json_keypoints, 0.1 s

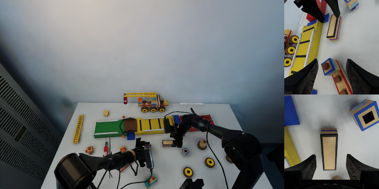R 291 -87 62, -3 24 -97, -100 0 3, 53. L 235 59 80, 53 -60 -59, -81 -17 -56, 52. Camera -112 80 872, 70 2 -72, 1 -100 -1
{"right": {"points": [294.1, -116.6, 178.7, 327.4, -87.6, 61.3, 254.5, -87.2, 63.4]}, "left": {"points": [170.9, 131.5, 151.5, 205.7, 52.9, 60.3, 264.4, 65.3, 100.6]}}

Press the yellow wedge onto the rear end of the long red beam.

{"right": {"points": [295.8, -117.5, 182.4, 329.2, -88.3, 65.1, 256.3, -87.8, 67.1]}, "left": {"points": [171.0, 131.6, 151.4, 205.2, 53.0, 59.7, 265.1, 65.6, 100.8]}}
